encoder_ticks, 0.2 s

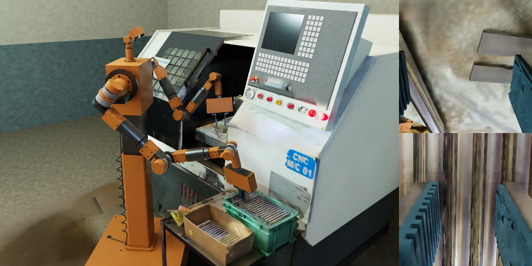R joints 139 -82 -78 -55 8 94 -58, 627 -364 150, 24 15 -96, 70 -71 6, 24. L joints -123 -114 97 -109 4 135 -109, 481 215 315, 11 -26 -96, 99 8 9, 45. Camera 571 -1833 1004, -10 93 -34, 99 11 0
3635,1115,1156,1418,2136,3115,1392,24,647,755,3156,812,2091,3583,810,45

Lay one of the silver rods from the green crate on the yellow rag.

3625,1126,1160,1402,2143,3135,1386,22,708,750,3174,681,2102,3603,748,34
